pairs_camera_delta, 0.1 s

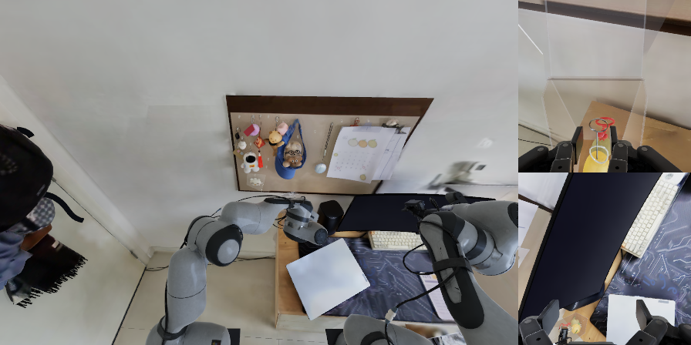R 582 188 787, 0 25 97, 42 88 -23, 89. L 185 263 1177, -20 -1 98, 96 -20 19, 35. Camera 1153, -2 -70 -71

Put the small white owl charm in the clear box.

R: position x=+0 y=+0 z=+0 grip=+1 | L: position x=+0 y=-17 z=-22 rotation rx=-0.1 ry=+0.0 rz=+0.3 grip=+1
